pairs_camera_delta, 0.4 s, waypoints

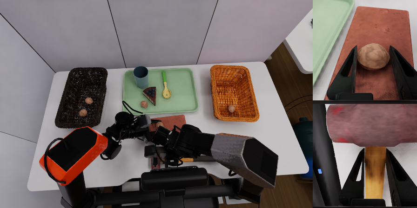R 41 238 706, -30 53 79, -2 -83 55, 24. L 14 100 732, 92 -13 38, 29 87 -40, 39. Camera 766, 0 -42 -91

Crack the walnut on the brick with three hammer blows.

R: position x=+12 y=-38 z=-53 rotation rx=-11.4 ry=-5.8 rz=+15.1 grip=-24 | L: position x=+0 y=+0 z=+0 rotation rx=-0.5 ry=-0.8 rz=+0.2 grip=-39
